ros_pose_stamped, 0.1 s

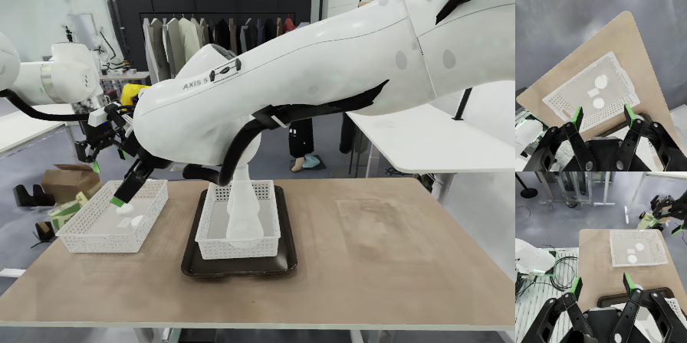R 370 254 264, 9 71 -70, 99 0 12, 82. L 651 448 177, 2 -1 -100, 86 -51 2, 82. Camera -107 -40 553, 88 4 -47, 3 -100 -4
right_pose: {position: {x: 0.3702, y: 0.2538, z: 0.2637}, orientation: {x: -0.636, y: -0.668, z: -0.310, w: 0.230}}
right_gripper: {position: 0.0818}
left_pose: {position: {x: 0.6506, y: 0.4483, z: 0.1768}, orientation: {x: 0.868, y: 0.497, z: 0.006, w: 0.006}}
left_gripper: {position: 0.0818}

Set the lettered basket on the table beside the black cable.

right_pose: {position: {x: 0.3702, y: 0.2538, z: 0.2637}, orientation: {x: -0.637, y: -0.668, z: -0.309, w: 0.230}}
right_gripper: {position: 0.0820}
left_pose: {position: {x: 0.6494, y: 0.4491, z: 0.1789}, orientation: {x: 0.867, y: 0.498, z: 0.005, w: 0.002}}
left_gripper: {position: 0.0819}
